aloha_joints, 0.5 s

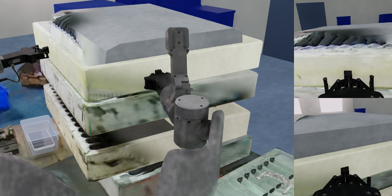R joints 25 12 -11 -103 20 34 25, 580 -37 421, 75 67 0, 67 -75 0, 0. L joints -23 19 -26 -88 -12 24 -53, 589 352 419, 90 -43 11, -43 -90 0, 0. Camera -90 -397 703, 79 46 -42, 51 -86 1
[-0.406, 0.328, -0.459, -1.537, -0.209, 0.411, -0.923, 0.00, 0.433, 0.218, -0.186, -1.800, 0.353, 0.599, 0.438, 0.00]

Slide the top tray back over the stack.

[-0.470, 0.366, -0.441, -1.425, -0.212, 0.374, -0.954, 0.00, 0.455, 0.186, -0.218, -1.772, 0.333, 0.591, 0.410, 0.00]
